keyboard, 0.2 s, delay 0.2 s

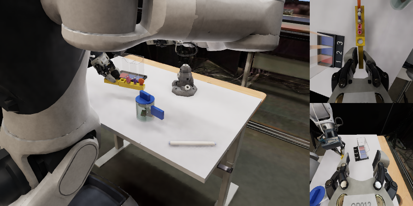R -4 277 919, -74 26 62, 64 -1 77, 71. L -163 428 875, 56 82 -12, -28 5 -96, 14. Camera 490, 0 53 85, 100 0 0

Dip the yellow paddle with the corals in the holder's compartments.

L> a1 r19 w16 i6 e5 j3 x14
